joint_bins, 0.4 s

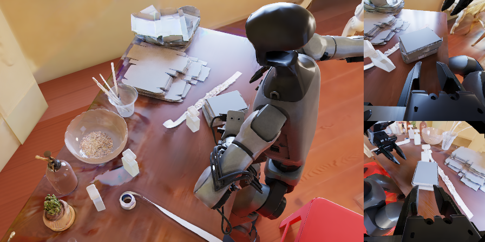R joints 46 -47 -13 -25 26 -20 52, 106 -172 110, 49 73 -48, 83 -56 -1, 29. L joints -37 74 -90 -45 -32 4 16, 109 0 76, 27 -82 -50, -95 -31 0, 29. Camera -60 646 1005, 28 -51 -81, -88 -48 0

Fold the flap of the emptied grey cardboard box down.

131 126 121 133 136 123 135 94 128 128 128 128 128 128 128 92
